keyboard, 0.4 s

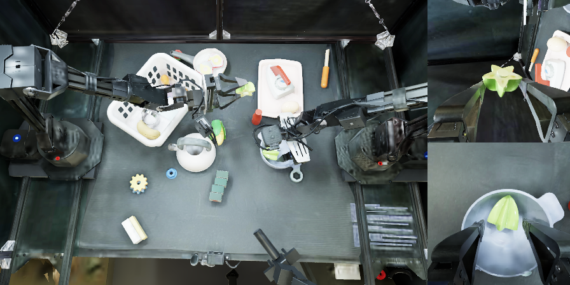R 181 874 269, -37 92 -12, -24 2 97, 51. L 68 713 394, 99 7 15, -7 100 -1, 45. Camera 925, -1 95 32, 100 1 0

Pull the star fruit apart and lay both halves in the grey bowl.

R> r33 w37 i2 q3 l2 z10 L> x45
